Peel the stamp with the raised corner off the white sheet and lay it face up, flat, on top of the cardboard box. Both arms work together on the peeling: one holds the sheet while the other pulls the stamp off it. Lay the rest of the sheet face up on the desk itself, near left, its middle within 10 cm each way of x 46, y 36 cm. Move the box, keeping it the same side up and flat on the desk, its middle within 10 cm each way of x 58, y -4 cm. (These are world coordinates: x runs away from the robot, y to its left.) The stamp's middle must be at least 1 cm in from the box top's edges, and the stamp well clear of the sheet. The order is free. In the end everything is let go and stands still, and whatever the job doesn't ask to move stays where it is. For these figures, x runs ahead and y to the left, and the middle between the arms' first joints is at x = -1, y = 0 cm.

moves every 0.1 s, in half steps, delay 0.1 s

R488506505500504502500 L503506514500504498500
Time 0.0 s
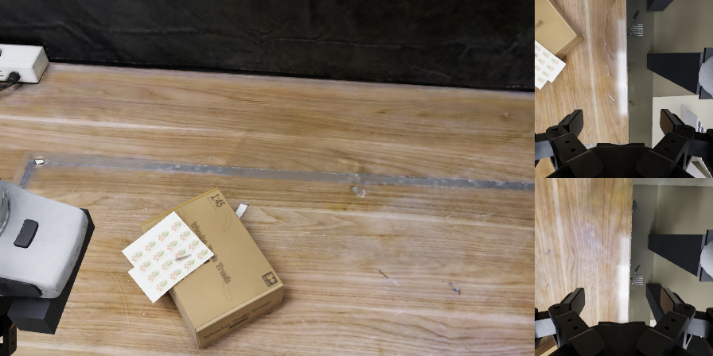C552 R569625288500600498492498400085e559539171 L445624298498600498489498401085e434539182

R477512512502508502500 L506514528498508496500
R459524521504514504500 L509526551496514494500
R450532525504518506500 L510530563496518494500
R451530523502516506500 L510526561498516494500
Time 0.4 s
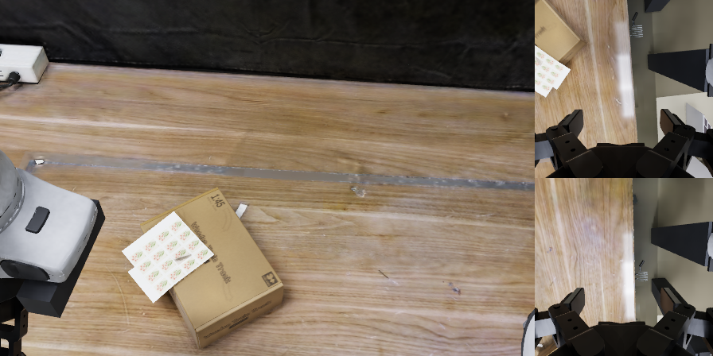C552 R562629291497600501483500402085e558538174 L447629306501600496479497402085e434535192

R451528523502516506500 L512524555495514492500
R448526525504518506500 L512526559495516492500
R444532528504520506500 L512532567495518492500
R465522516502512504500 L507520544498512494500
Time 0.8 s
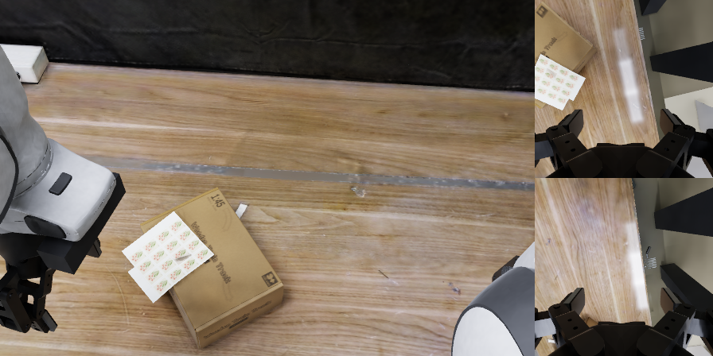C552 R553634295493600504471502404085e558536178 L449634316504600494468495405085e435532206

R465520518502512504500 L507516540498510494500
R457522523504518506500 L507518548498516494500
R440534528504518506500 L513534569495518492500
R463526516502512504500 L509528550496510494500
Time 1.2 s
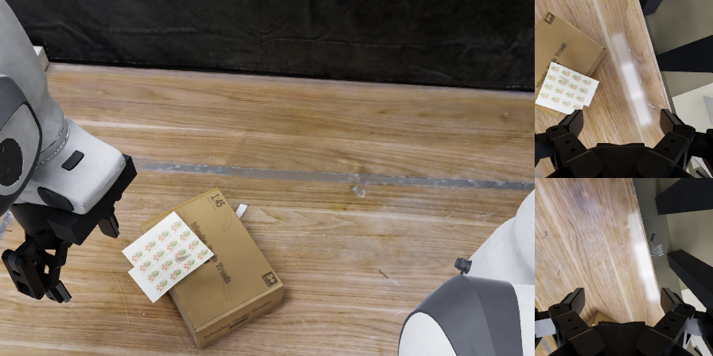C552 R544639300490599507461503408085e558535183 L450639326507599491458495409085e436531219

R467518516502512504500 L509516542498510494500
R457520521504518506500 L509514546498516494500
R440534528504520506500 L512530565495518492500
R463526518502512504500 L507528548496512496500
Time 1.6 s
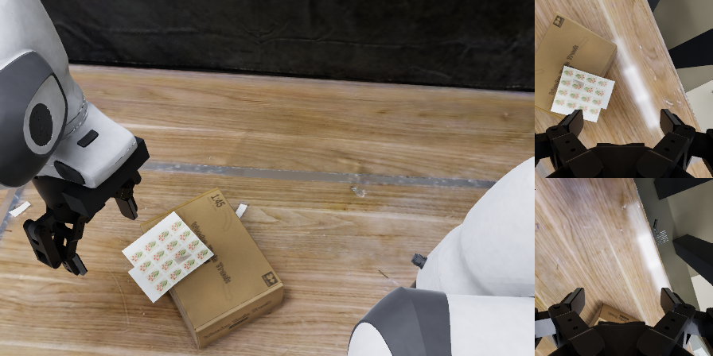C552 R534645304488599511448503414085e557533190 L453645338511599487447495415085e438533234

R467520518502510504500 L507518542496512496500
R457520523504516506500 L507514546496516494500
R438534528505520508500 L510530567493518492500
R461524519502512504500 L507528548496510494500
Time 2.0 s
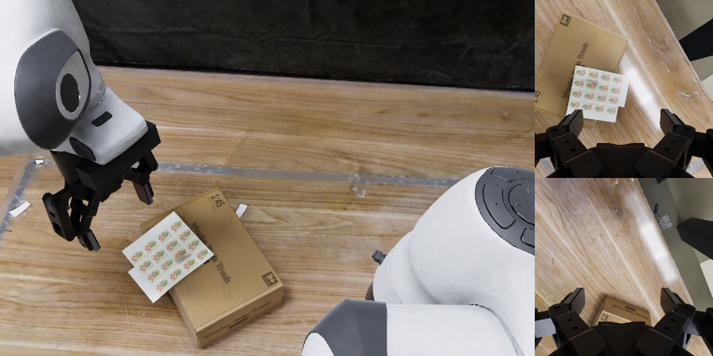C552 R527649308486598515441504420085e556532197 L454648346512598484439495421085e440537246

R467518518502512504500 L507518542498510494500
R459520523504518506500 L509514546497516492500
R440534528504520506500 L510530567495518492500
R463526518502512504500 L507528548496510496500
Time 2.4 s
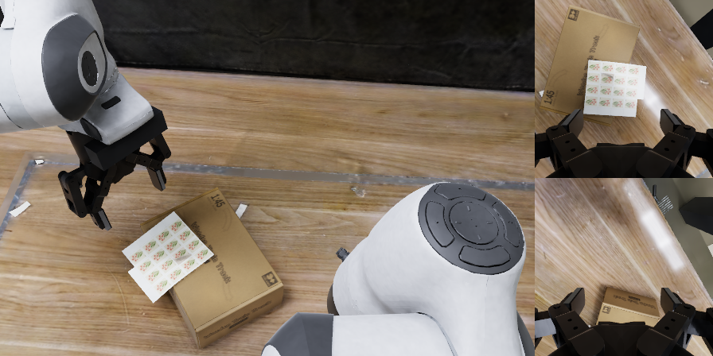C552 R518654312484597519431503427085e554531205 L456654356515597481431496428085e442543258

R467518520502510504500 L509518542496510496500
R461520523504516506500 L509512546496516494500
R440534526504520506500 L510530567495518492500
R463524518502512504500 L507530548496510494500
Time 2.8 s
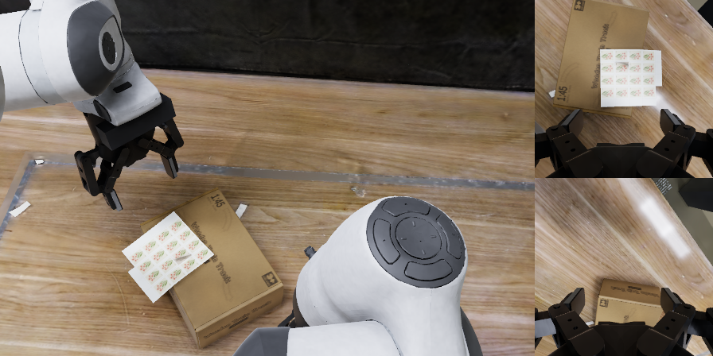C552 R509659316483596523424502435085e553532215 L458658366515596477424497435085e443551269

R477514518502510502500 L506516534498508494500
R477512516502512502500 L504504532498512496500
R463520514504510504500 L507514540496510496500
R473520514502508504500 L504524534496508496500
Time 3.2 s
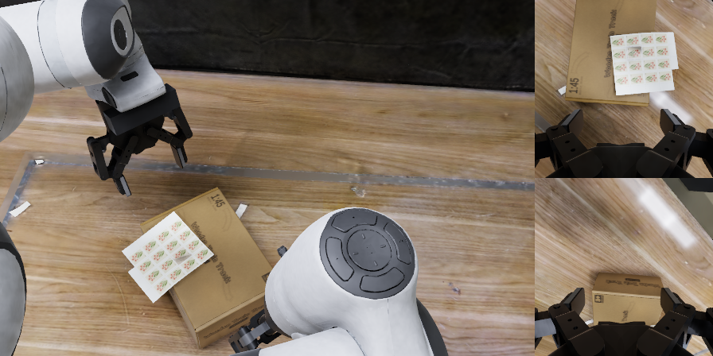C552 R502663320482595527418501443085e552533224 L459663375517595473418498442085e443560278

R485510513502506502500 L504514526498508496500
R487506509500504500500 L499502516
R486506507500504502500 L501502514498504498500
R488508507500504502500 L503508514
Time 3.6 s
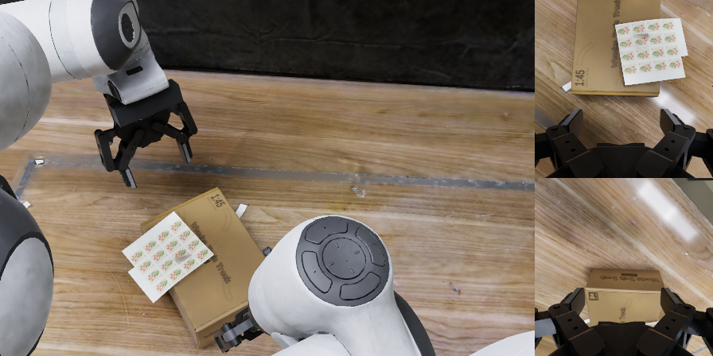C552 R499664321482594528416501446085e552535228 L460665379518594472416499445085e442566283

R488508507502504502500 L501508514500504498500
R488508505 L501506514
R488508505500504500500 L501506512498504500500
R492504505 L501506510
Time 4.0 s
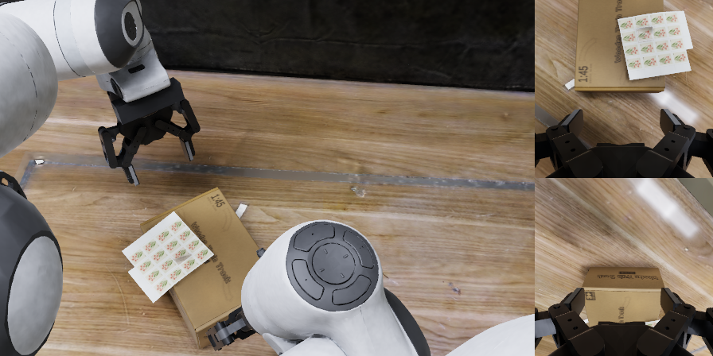C552 R497666322482594529415500448085e552535231 L460666382518594471415500448085e442570285

R494502502 L500504506
hold
hold
hold
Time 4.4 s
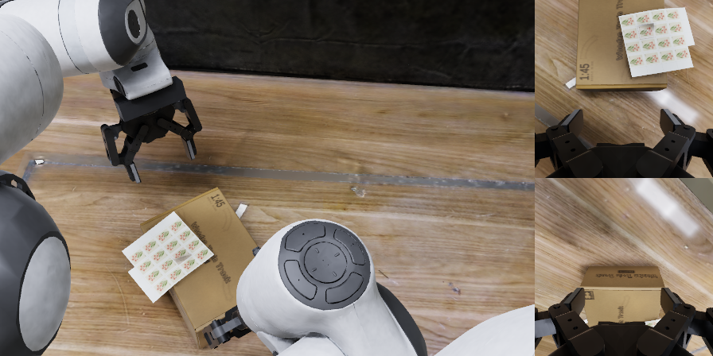C552 R497666323483594529414500449085e552536232 L461667383517594471414500448085e443572287

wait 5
R500510502 L500510500
R500520504 L502518498
R497540510 L504540498
R495552512 L506556496
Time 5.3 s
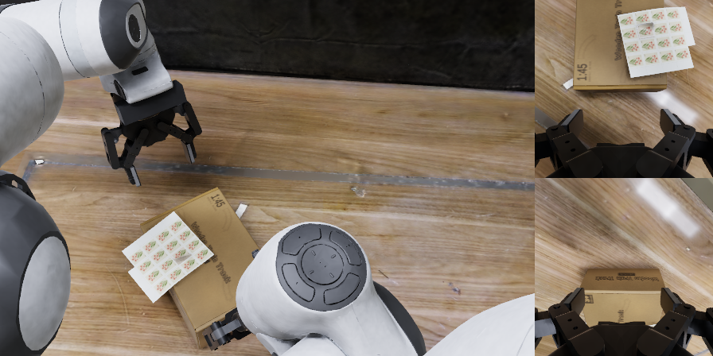C552 R497669323483594529414500449085e551537235 L461669382517594470414499448085e443572287

R493562516 L508566493
R493562516 L510566493
R491552521 L511552491
R489544521 L511544489
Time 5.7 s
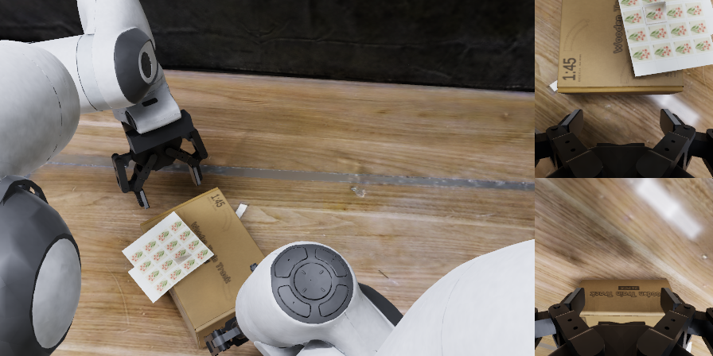C552 R495683326483594528414500449085e547544247 L462684380517594470414499448085e443575289

R489526521e467520518 L511526485
R489514521e473514510 L511516483
R485502515 L511504483
R489500517 L511500485
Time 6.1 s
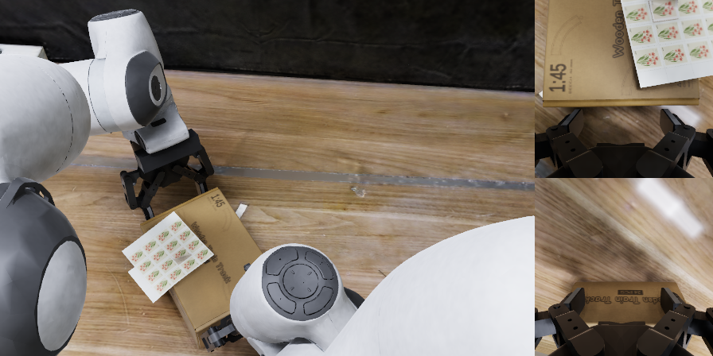C552 R493687329483594528414500449085e542547251 L464688377517594471414499448085e444575288

R493498518 L511498483
R489496521 L515496481
R489486521 L515488479
R489478523 L515480479
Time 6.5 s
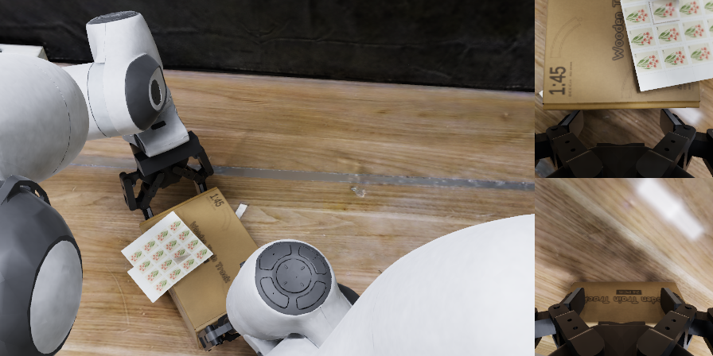C552 R493687330484595528414500449085e542547251 L464687377517595473415500448085e444573287

R489466521 L515474479494502496500
R489456521506500504500 L515472479494500496500
R489460521506500504500 L515480477494500498500
R489470521504500504500 L517486477494500498500
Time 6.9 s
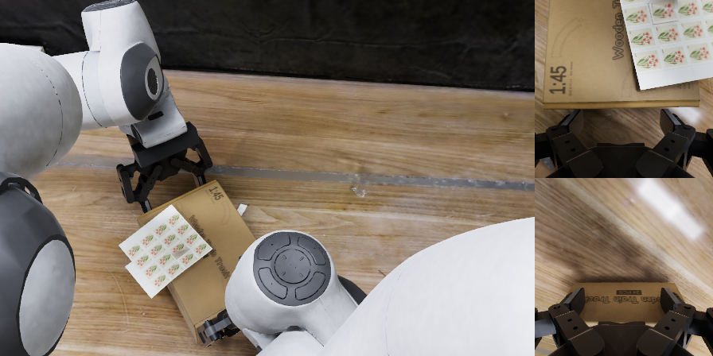C552 R493683330484595528414501448085e544545249 L464681377517595473415501448085e444571286

R489482519 L517496477494502498500
R489482521504500506500 L515498479494502498500
R487484521504502506500 L515500479494502498500
R489484521506500504500 L515500479494500498500
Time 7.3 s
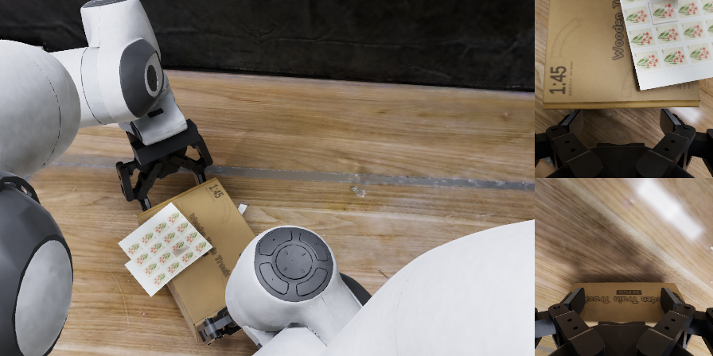C552 R493683330484595527414500448085e544545248 L464681377517595473414500448085e444570285

R489484521506500504500 L515500479494500496500
R487484521506500504500 L515500479494500496500
R487484521504502504500 L515500479494502496500
R489484521504502504500 L515500479494502498500
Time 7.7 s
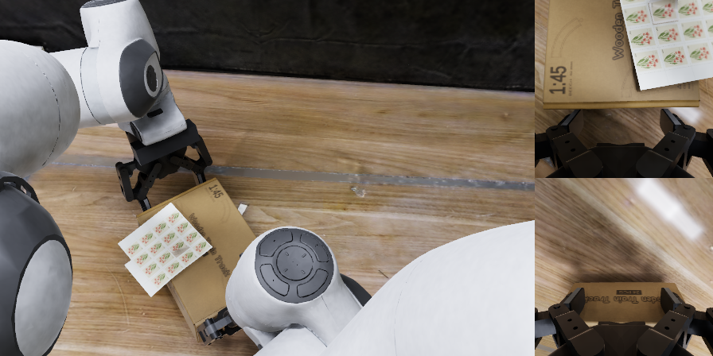C552 R493683330484595527414501448085e544545248 L464681377517595473415500448085e444570285

R489484523504500504500 L515500479494500498500
R489484523504500504500 L515500479494500498500
R489484523504500504500 L515500479494500498500
R487484521506502504500 L515500479494502498500
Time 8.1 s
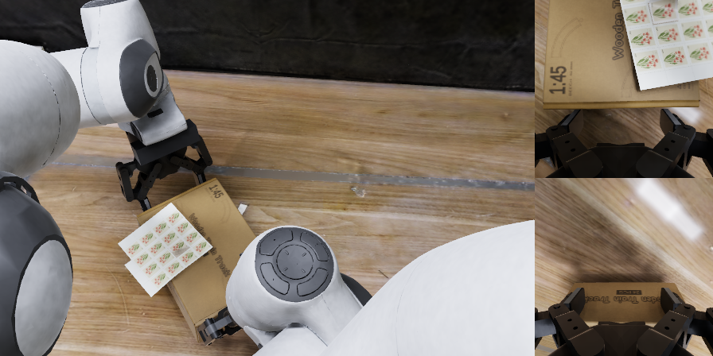C552 R493683330484595527414500448085e544545248 L464681377517595473415500448085e444570285

R487484521506502504500 L515500479494502498500
R487484521506502504500 L515500479494502498500
R489482523504500504500 L515500479494500498500
R489482523504500504500 L515500479494500496500
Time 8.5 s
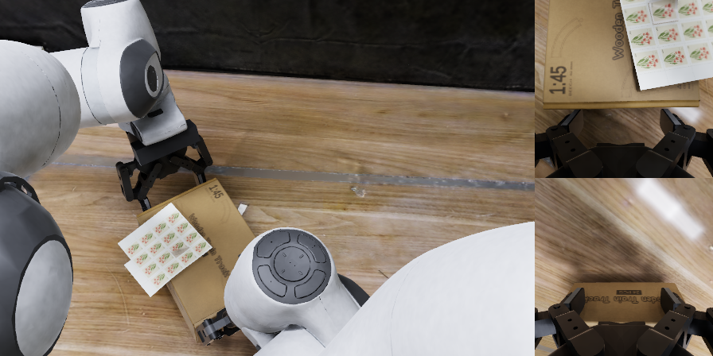C552 R493683329484595527414501449085e544545248 L464681377516595473414500448085e444570285

R500484526504498504500 L521500481494498496500
R508484528506496506500 L527500482494496496500
R530486534504490506500 L541500483494490498500
R545486539504488506500 L551502485494488498500
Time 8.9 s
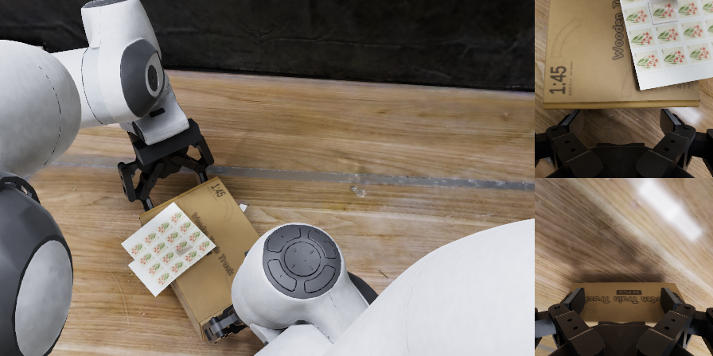C552 R497682331483595527416500445085e548545249 L466681377518595473417500445085e444570285

R555486545504484504500 L559502486494484496500
R553486543504484504500 L559504486494484496500
R537486538504488506500 L549504485494488496500
R537486538504488506500 L551502487496488498500
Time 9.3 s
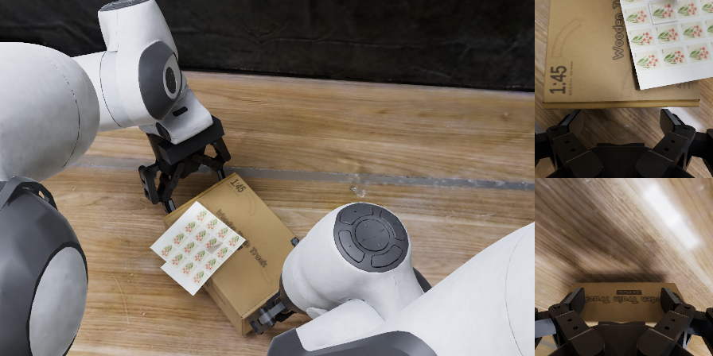C552 R510683335481595525423501437085e558545252 L474681378521595475423500436085e447570285

R543486541504486506500 L555502486494486498500
R541486539504486504500 L553502486496486496500
R541488537504488504500 L557502486496488496500
R539486540504486504500 L555502484496486498500
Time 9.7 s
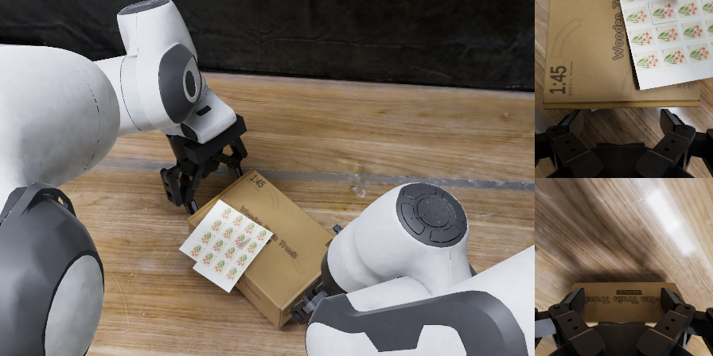C552 R522683340478595522430500429085e570547254 L482681378523595478430500428085e449571285

R535486538504486506500 L553502486496486498500
R539490540502486506500 L559502488496486498500
R537490538504486504500 L557502486496486496500
R530488536504488504500e530512504 L553502488496488496500
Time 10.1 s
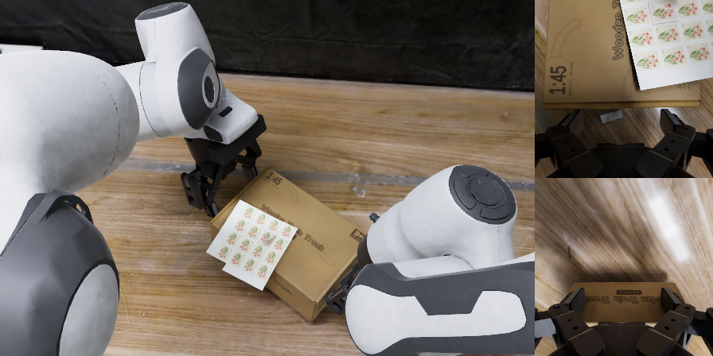C552 R533683344475595520437500422085e579549254 L489682379525595480438500422085e452571285

R524492530502490504500 L551504487498490496500
R512494527502492504500 L543508485496492496500
R510494529504492504500 L541508489498492496500
R499492522504496504500 L535504488
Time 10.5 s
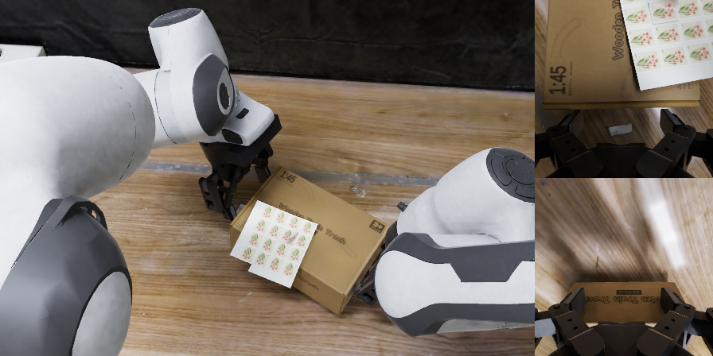C552 R542684348473595518444500417085e585551255 L496683379527595482444500417085e454571285

R493496518504498504500 L531506488496498496500
R489500519 L525510488496498496500
R491504519502498504500 L529514488
R491500519 L527508488
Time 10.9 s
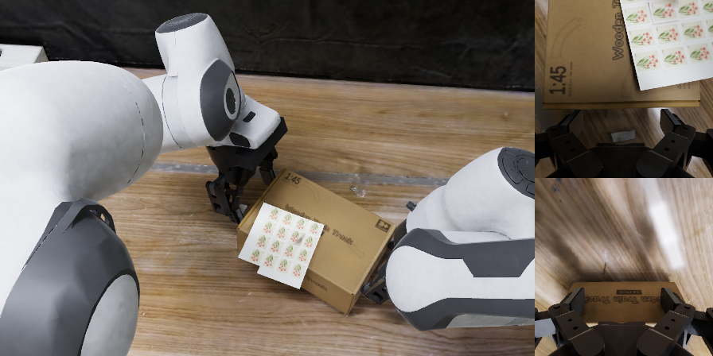C552 R544686349473595517446499416085e587553256 L497685379527595482446500416085e454572285

R487498517 L525506488
R483500515 L521510489
R481504515 L521514489
R481502515 L521510489
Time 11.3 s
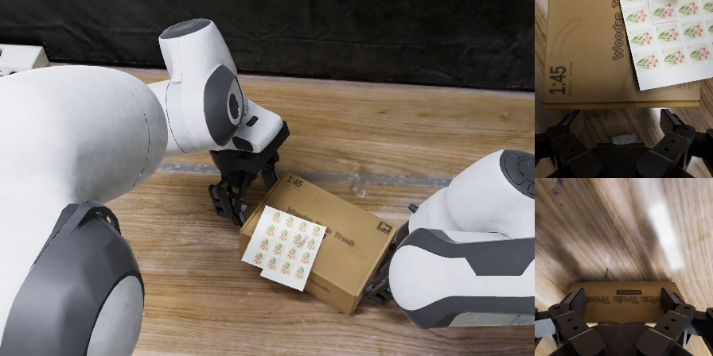C552 R545687349472595516446499416085e588554257 L497687379527595482446500416085e455573286

R483500515 L521504489
R483500515 L523502488
R483500515 L523502488
R483498513 L523502488
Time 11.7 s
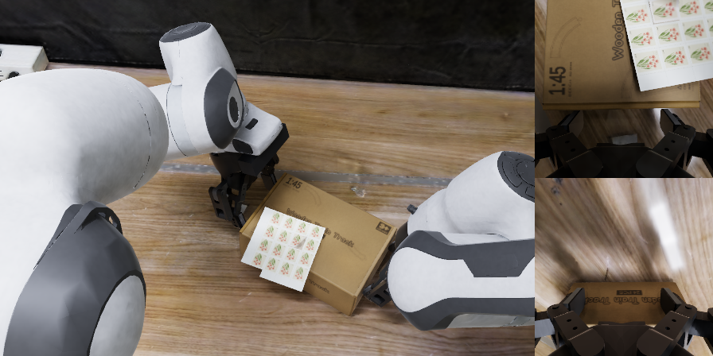C552 R545688349473595517446499416085e588554257 L497688379527595482446500416085e455574286

R483498513 L521502489
R483496513 L521502489
R483496513 L521502489
R483496513 L521502489
R483496513 L521502489
R483496513 L521502489
R483496513 L521502489
R483496513 L521502489
R483496513 L521502489
R483496513 L521502489
R489496509 L515502491
R494494506 L510500495
R508490497 L494496504496498496500
R523486488 L479490515
R529472480 L469472522494490494500
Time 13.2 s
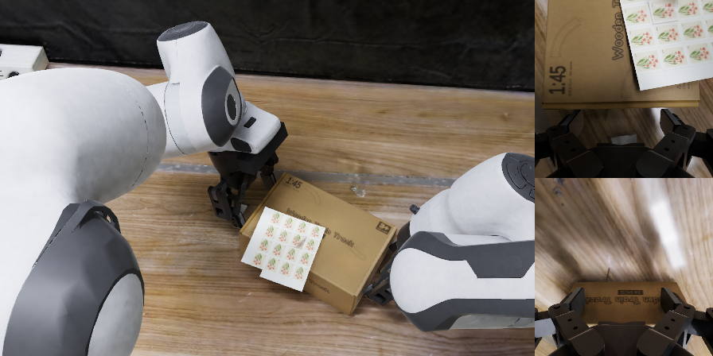C552 R547687349472594518446500416085e589553255 L496687379529594481447499415085e453574287

R525458478 L468458524488484493500
R511438487 L477442518481478489500
R505430492 L483434517479474487500
R502430494 L485438511479472487495
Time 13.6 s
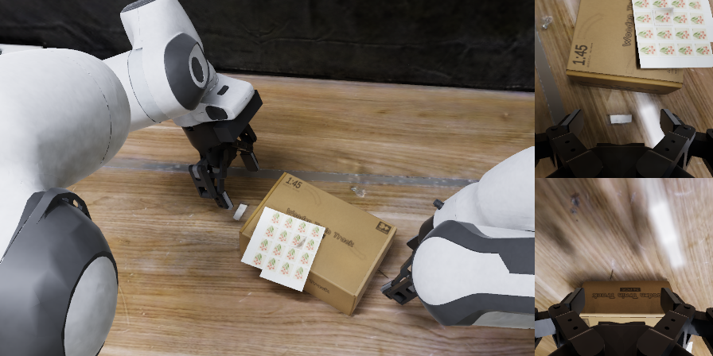C552 R550676347472594518445500416085e589548248 L490675383539589475461492408085e448575288

R498434494500498500500 L484446505477470487495
R482452499498496496491 L491464489477470487490
R472464504495494492491 L494476476479472487493
R457480511495494490489 L496488464479472487488
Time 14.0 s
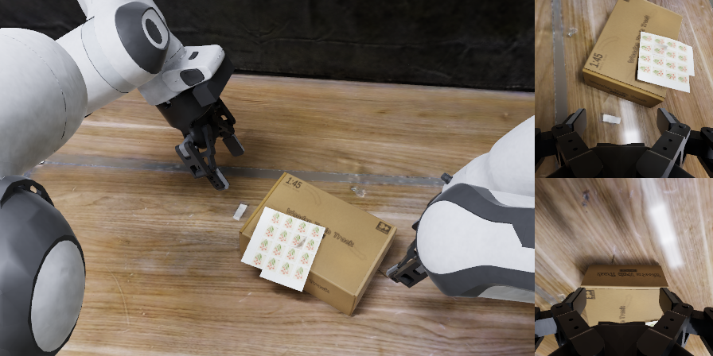C552 R549666346473595517447500415079e585543242 L487667382550582471479480404076e443574288

R455488517495494488495 L495492460479470485493
R453494517493494488491 L494494462479470485489
R451492519493494488495 L494494462479470487494
R453490519493492488491 L496492462479470487489
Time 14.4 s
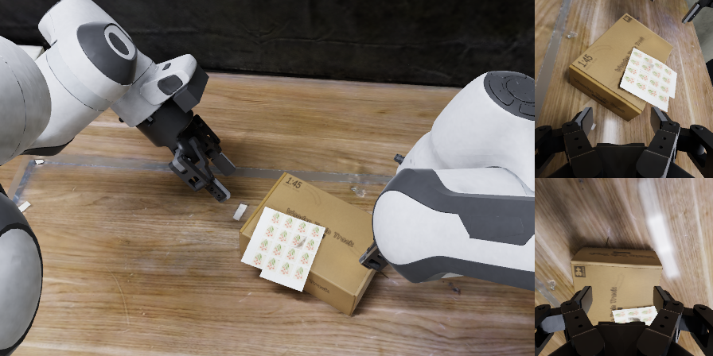C552 R537663350481598511452501412065e579543246 L486665373565570471499463407060e439567284

R453492517495492488495 L498492462481470487493
R453490519493494488489 L494494462479470487487
R453490519493494488494 L494494462479470487492
R451490521493494488490 L494492464479470487487
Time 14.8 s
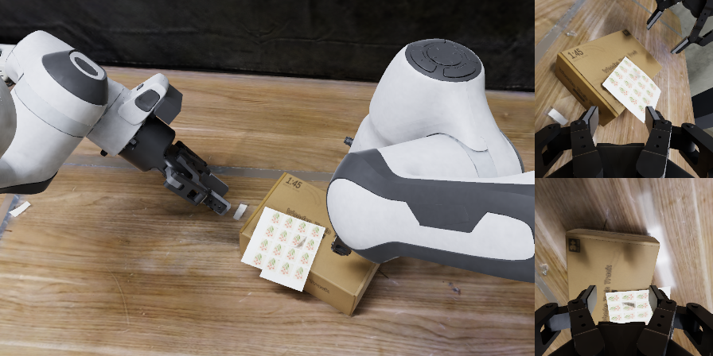C552 R527661353489599506457501410054e574546252 L484664365577559476514447416047e435561279

R451492519495494490495 L494492464479468489493
R453492517495494488493e468518530 L498494464481468489495
R455492519493494488500e466518530 L500498464481470487500
R461498517495494490500 L504504464479470487500
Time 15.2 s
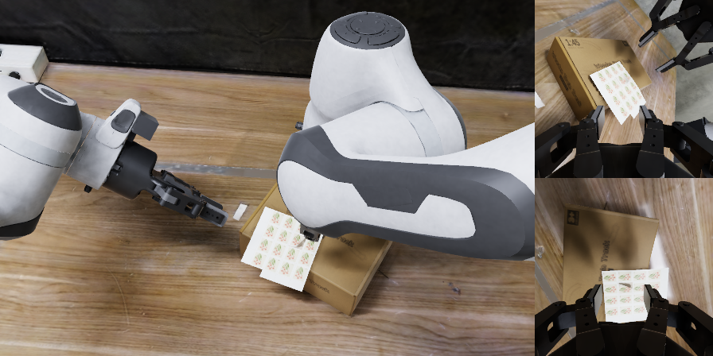C552 R518660356496600502461501408047e570549257 L484663358585550484525435429040e433556275

R469508514496496494500 L504508468479470487500
R490522507 L506510468479468489500
R496526504 L508510465479468489500
R498520502 L506510466481468489500
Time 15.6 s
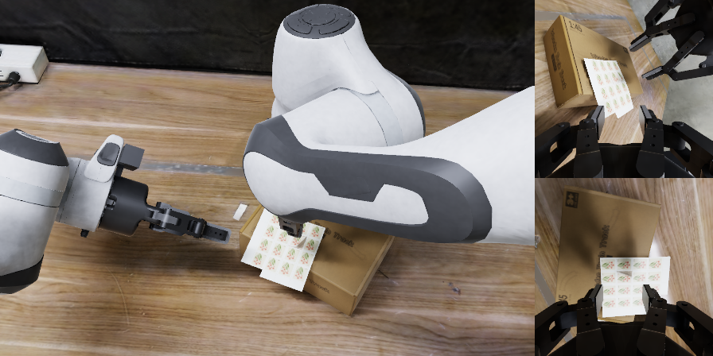C552 R514663358500600499463499407045e567553262 L485665350592540498534420450040e432552270

R496514500 L506508466481470487500
R498504498 L506510468479468487500
L506510468479468487500
L506510468479468489500
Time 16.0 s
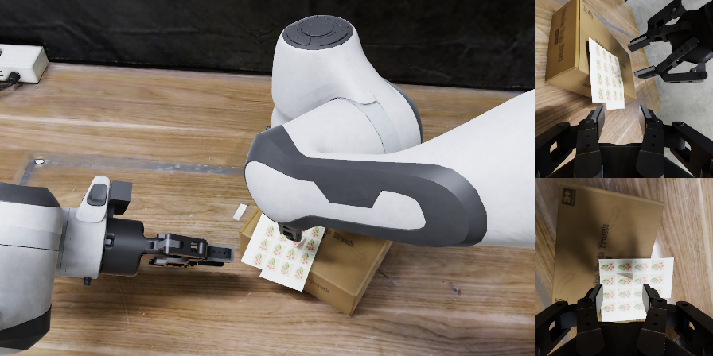C552 R513665358500600499463500407045e567554263 L486667343594533511534411469040e431549267

L506510468479470489500
L504510470479470489500
L506512470479468489500
L509514481479468489500
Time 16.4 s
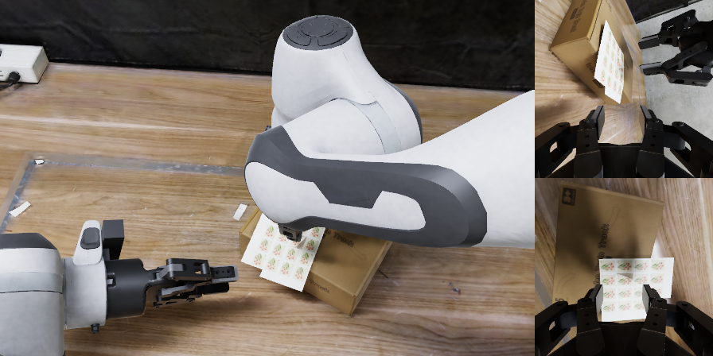C552 R513665358500600500463500407045e567554263 L488669336593528526531405492040e432546264

L511516491479468489500
L515518509481470489500
L515522513483474491500
L513518515488482495500
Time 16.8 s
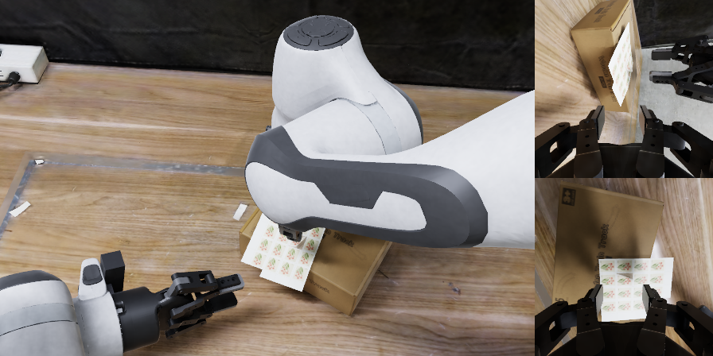C552 R513665358500600500463500407045e567554263 L490672334588525541522403512040e433546263

L507514514490484497500
L505510514492484497500
L507512510492486497500
L509514507492488495500
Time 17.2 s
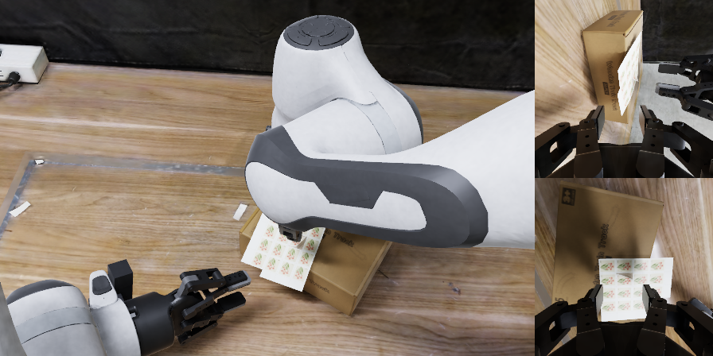C552 R513665358500600500463500407045e567554263 L493675336583526549516404523040e434547265

L503508510494490496500
L503508510496490498500
L503508510494490498500
L502508506496494498500
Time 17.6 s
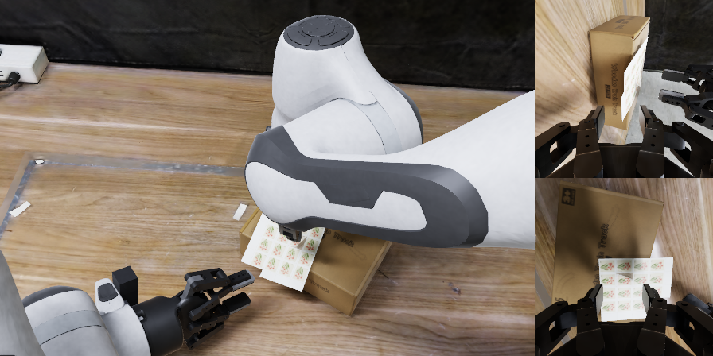C552 R513665358500600500463500407045e567554263 L494676337581526553512405528040e435548266

L500506504
L496502506
L496502504
L496502504
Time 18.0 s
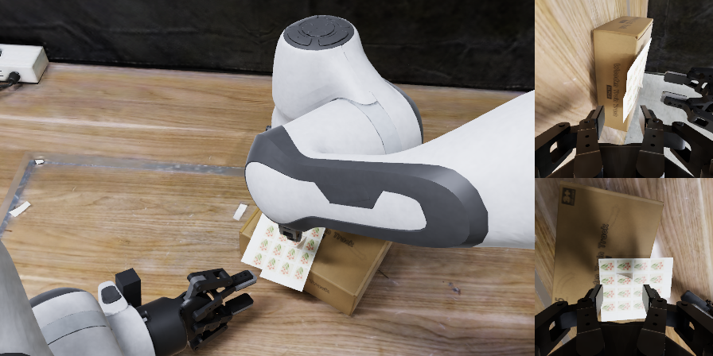C552 R513665358500600500463500407045e567554263 L494677337580526554511405529040e435548267

L496502504
L496502504
hold
hold
hold
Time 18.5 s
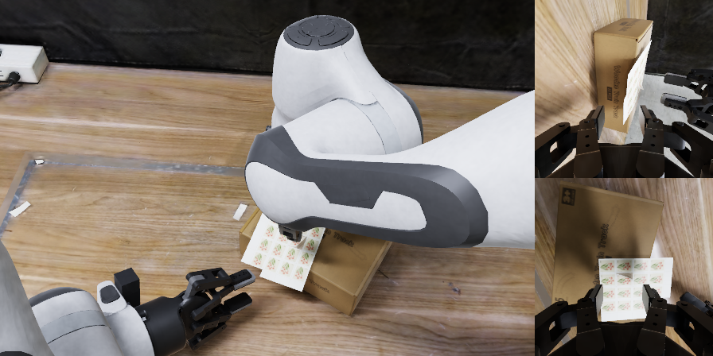C552 R513665358500600500463500407045e567554263 L494677338580526554511405529040e435549267

hold
R500502500 L506500502
R500506500 L510500505
R500514500 L523502513
R500520500 L529502518
R500524502 L535502522498500502494
R498522502 L533502520498500502494
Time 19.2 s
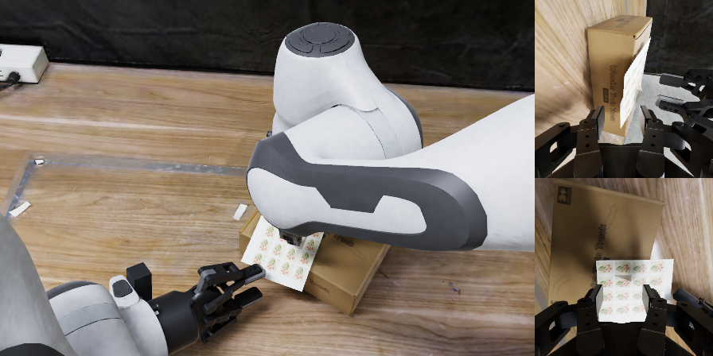C552 R513668358499600499463499407045e567555264 L500677341580526554511405529038e437550268

R498514502 L519502513
R500516502 L513502509500500500486
R500520502 L511500507500498500486
R500524502 L511498507500500500474
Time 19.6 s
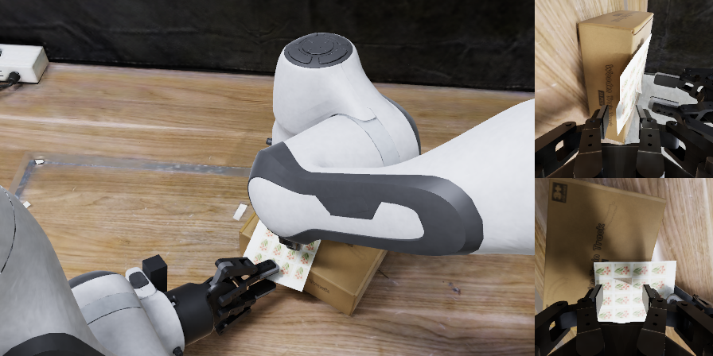C552 R513671357500600499463499407045e567556265 L503677343580526554511405529026e438551269

R498522502 L506498502500500500484
R500512502 L500498500500500500485
R500512502 L498498500500500500490
R500516502 L500498498498500500495
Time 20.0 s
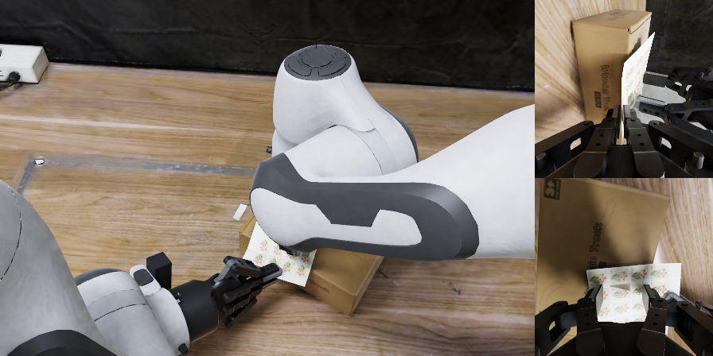C552 R513674357500600499463499407045e567557266 L504677344580526554511405529005e439551269

R500514502 L500498498498500500495
R498510502
R498508504
R500508504502500498481
